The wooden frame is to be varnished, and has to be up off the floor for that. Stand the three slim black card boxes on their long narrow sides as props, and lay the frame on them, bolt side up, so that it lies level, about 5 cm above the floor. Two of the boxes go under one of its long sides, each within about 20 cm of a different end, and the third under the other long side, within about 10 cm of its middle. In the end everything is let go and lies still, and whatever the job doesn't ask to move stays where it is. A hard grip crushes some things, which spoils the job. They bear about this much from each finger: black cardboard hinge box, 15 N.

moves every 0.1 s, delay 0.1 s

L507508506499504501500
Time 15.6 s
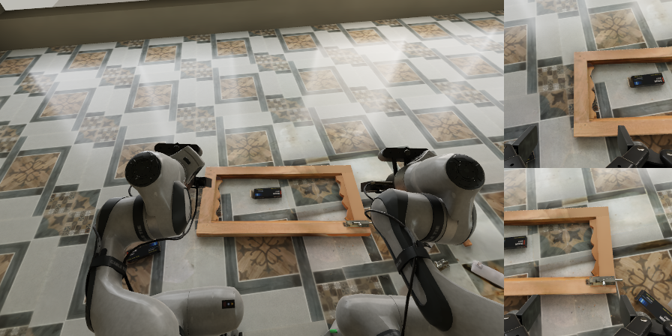C552 R594678363502587549600501495089e576631212 L446675368500585552600503495090e462632215

L513516513497508502500
L527532527495516504500
L540545541493523506500
L552558552490529508500
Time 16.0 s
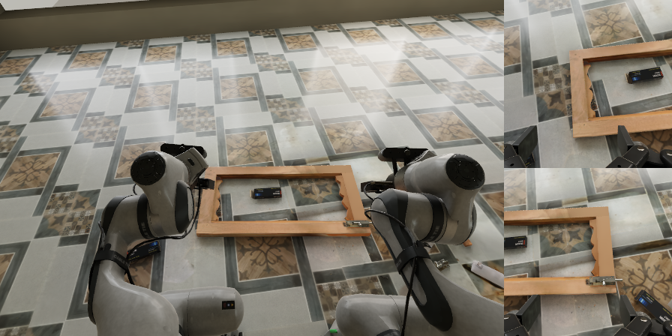C552 R594678363502587549600501495089e576631212 L449680371502586550599505487090e459629219

L557565558488532509500
L559569563487534509500
L558568566487534510500
L557568569487534510500
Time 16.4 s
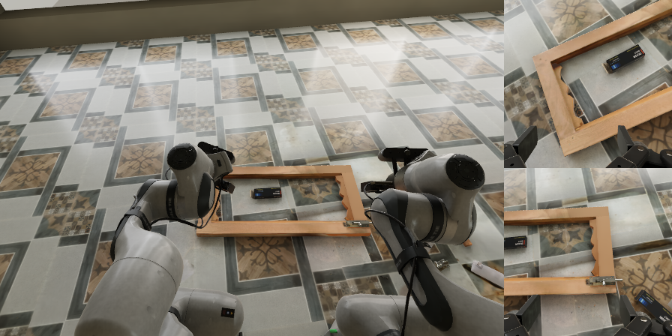C552 R594678363502587549600501495089e576631212 L465698383508591540589511456090e452613241

L556568571487534509500
L556569571487534509500
L556570572488534509500
L556571572488534509500
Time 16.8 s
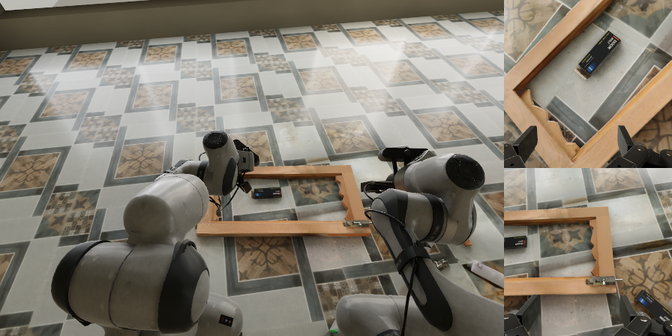C552 R594678363502587549600501495089e576631212 L482717398510596525568512427090e455604276

L557571572488534509500
L552574565488534509500
L548576557488534509500
L535571542489530507500
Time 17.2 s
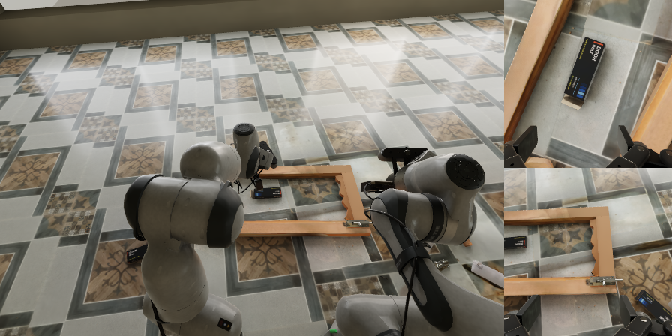C552 R594678363502587549600501495089e576631212 L497738415506599512538509408090e467611308

L522565531490525507500
L510548520493519506500
L504532514495514505500
L502515509497509503500
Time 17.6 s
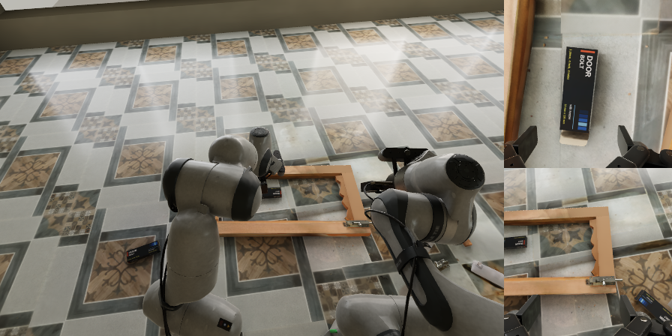C552 R594678363502587549600501495089e576631212 L504758422502600502515502401090e475623327

L501503506498506502500
L501497504498504501500
L500495503499503501500
L500496502
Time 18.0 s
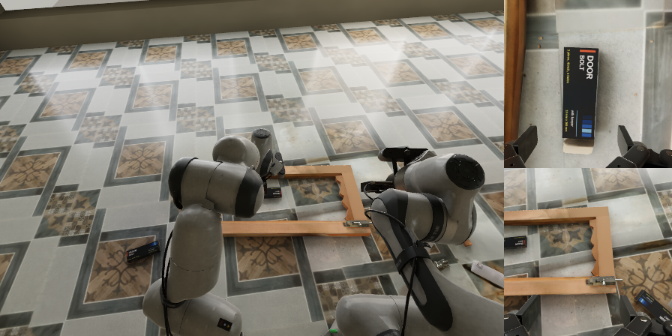C552 R594678363502587549600501495089e576631212 L504761424501600501511501401090e476626330

L500497501
L500497501
L500498501
hold
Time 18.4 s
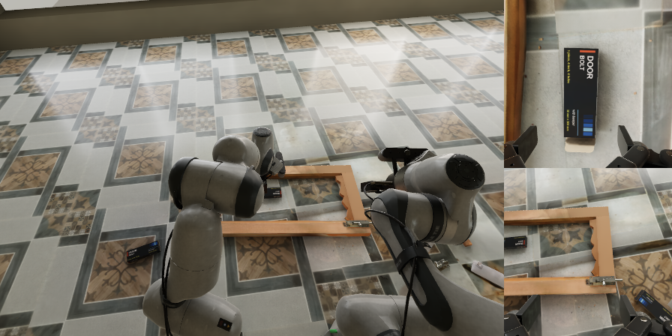C552 R594678363502587549600501495089e576631212 L504760424500600500509500400090e476626330

hold
hold
hold
hold
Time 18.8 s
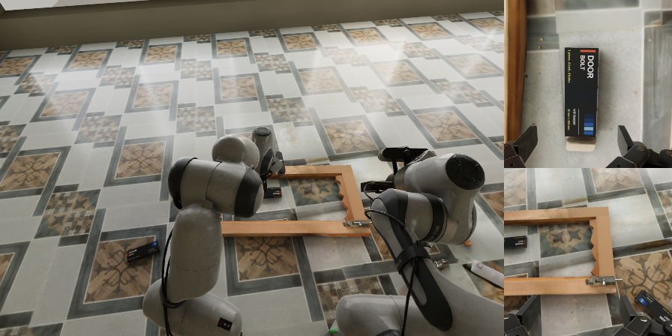C552 R594678363502587549600501495089e576631212 L504760424500600500508500400090e476626331

L499511500
L497521500500501500500
L496528500
L497530502
L499529504
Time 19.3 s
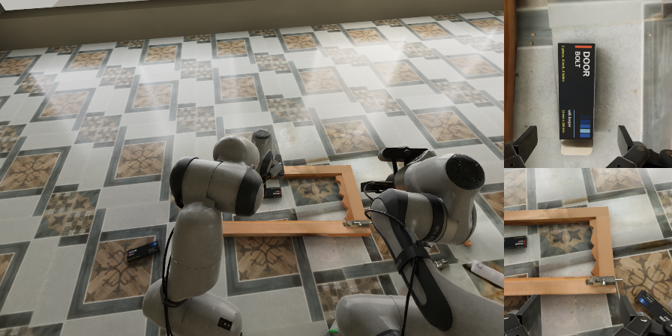C552 R594678363502587549600501495089e576631212 L503765423499600498508498400090e476628332

L501527505
L502523506
L502520506
L501513506
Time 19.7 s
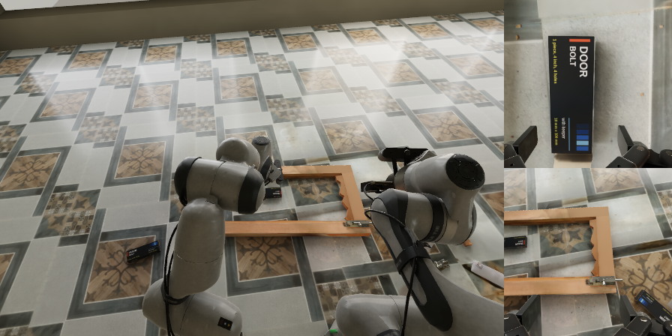C552 R594678363502587549600501495089e576631212 L503774422499600498508498400090e477631336

L501507506
L501503506
L501500506
L501500504
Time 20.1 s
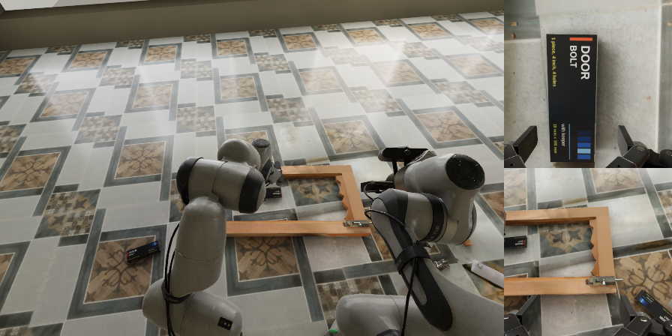C552 R594678363502587549600501495089e576631212 L503775423499600499508499400090e477633337

L500500502
hold
hold
hold
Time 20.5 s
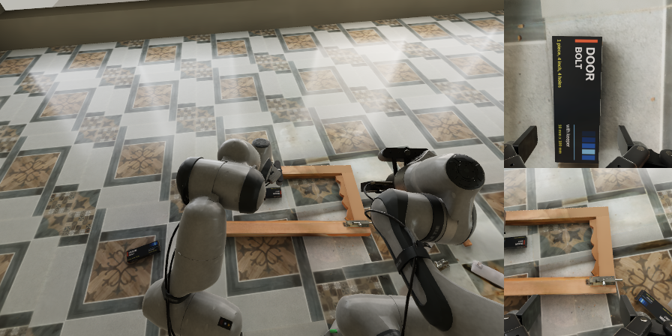C552 R594678363502587549600501495089e576631212 L503775424500600500508500400090e477633337

hold
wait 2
R500500500500500500479 L500500499500500500460
R500500500500500500479 L500500499500500500460
R500500500500500500482 L500500499500500500460
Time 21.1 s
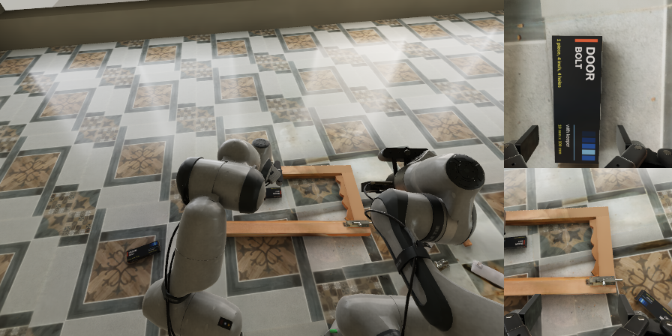C552 R594678363502587549600501495081e576631212 L503775424500600500508500400082e477633337

R500500500500500500492 L500500499500500500464
L500500499500500500474
L500500499500500500485
L500500499500500500495
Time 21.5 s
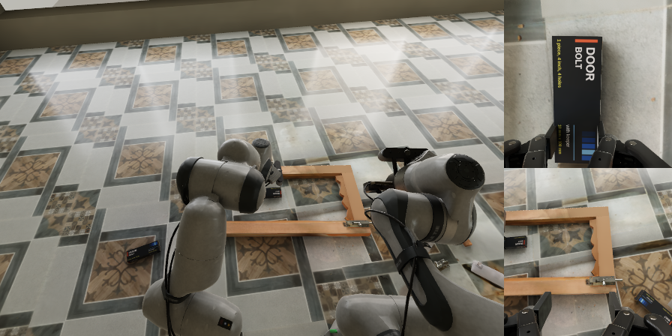C552 R594678363502587549600501495068e576631212 L503775424500600500508500400045e477633337

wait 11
R491506505499500503500 L499490499
R482511510497499506500 L500480499
R462523521494499512500 L500464499496493497490
R445532531492499517500 L500450498492485493490
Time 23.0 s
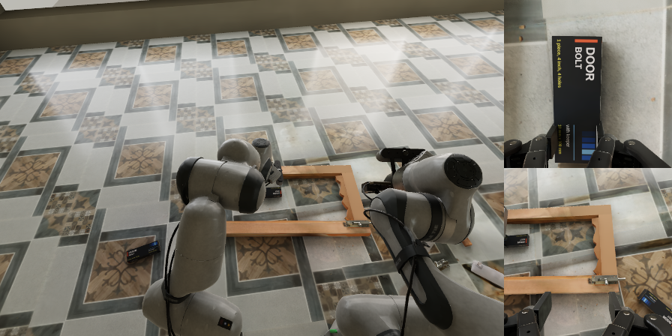C552 R592680363499588548600503496068e578629213 L503774425500600501508501400044e476632337

R432541540490499521500 L500441493486474488490
R426547545488499523500 L502438491482466484490
R424549548486499524500 L504443484480462482490
R425548551485499524500 L506450478480460481490
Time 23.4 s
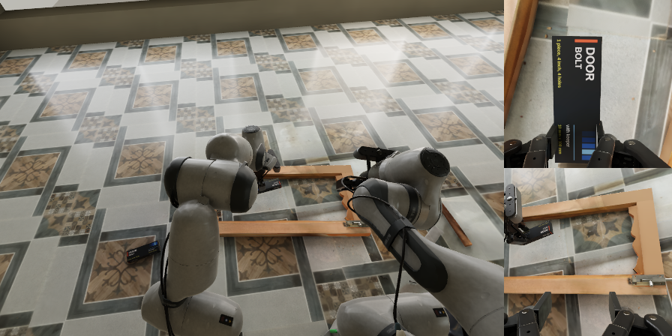C552 R572692372479589540597523498068e586619227 L502761423512599490530487406044e471627333

R425546553485499523500 L509459468479460481490
R426546556486498523500 L510465459479460481490
R427547557487498522500 L510470450479460481490
R428548559488498521500 L509471444479460480490
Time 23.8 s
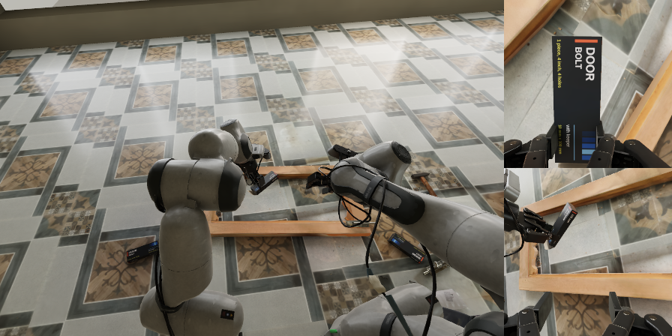C552 R544708384451584525585552494068e590607259 L502751414538590480562459433044e464622329

R433547558489498519500 L508471443480462481490
R435545557490497518500 L507471445481464483490
R443541549492497514500 L507472453484469485490
R451537543495497511500 L508473460486473487490
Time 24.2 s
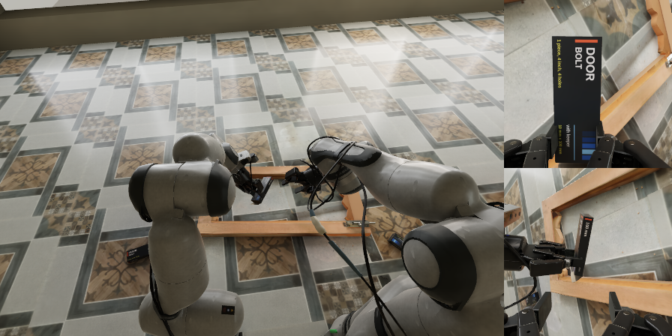C552 R525721396435574515573567487068e578605287 L501747399559579482572438467044e460616321

R457535533498498506500 L509476471490480490490
R460533526500498504500 L509478479493485492490
R461531519 L509480489495490494490
R462530516 L509482495497494495490
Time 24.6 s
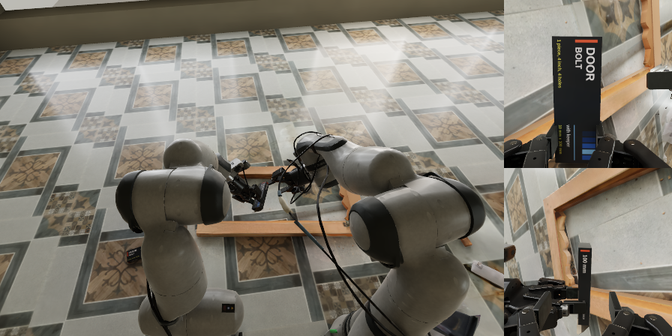C552 R513733403431572513570570486068e564610302 L501745391566573486572432484044e458613315

R469524514 L509484500498496496490
R476519513 L509484502499497496490
R485510512 L509485503499497496490
R491503511 L509485503499497496490
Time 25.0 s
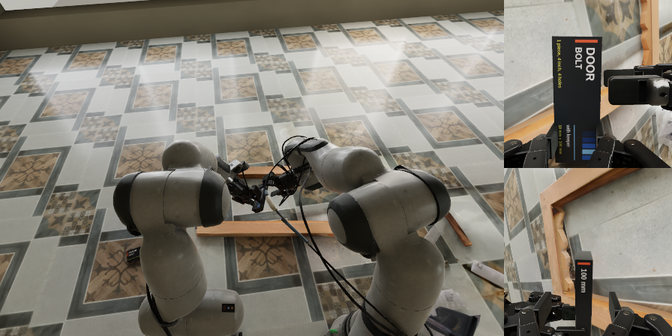C552 R506740404431571511570570487068e558614308 L501744391567573486572432485044e458612314

R495498510 L507487502499498497490
R496496509 L505491502
R497497506 L502495501
R498499503
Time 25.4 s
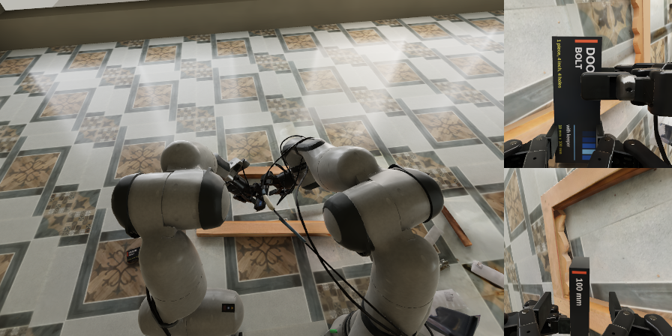C552 R505740406431571512570571488068e557615309 L503741391569571487570430487044e458611312

hold
hold
L500502500
L500502500
